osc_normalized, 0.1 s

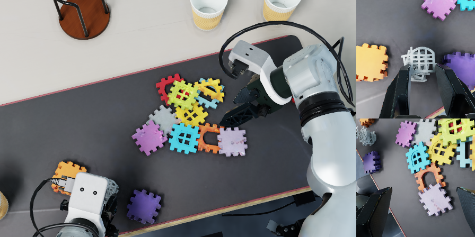R 334 -148 96, -3 68 -73, 66 -54 -53, 69. L 237 92 64, 61 -30 -73, -43 -90 1, 27. Camera 58 1 929, 32 -6 -95, -19 -98 0

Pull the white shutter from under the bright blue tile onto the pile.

[0.000, -0.013, 0.006, 0.000, 0.000, 0.000, -0.72, 0.000, 0.002, -0.011, 0.000, 0.000, 0.000, 0.45]
